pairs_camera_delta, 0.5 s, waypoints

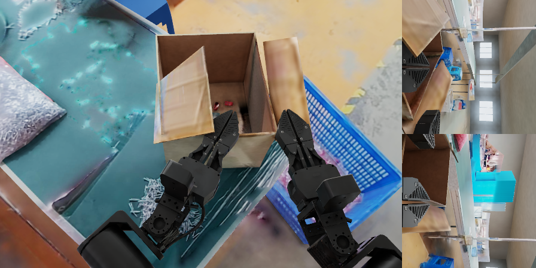R 170 -30 697, -21 -84 49, 98 -18 11, 4. L 58 -29 696, 46 -79 41, 89 42 -19, 3. Camera 863, 2 -43 -90

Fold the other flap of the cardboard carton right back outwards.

R: position x=+12 y=+3 z=+6 rotation rx=-0.3 ry=+0.1 rz=-0.2 grip=-1 | L: position x=-80 y=-24 z=-42 rotation rx=-0.5 ry=-1.4 rz=-1.6 grip=-1
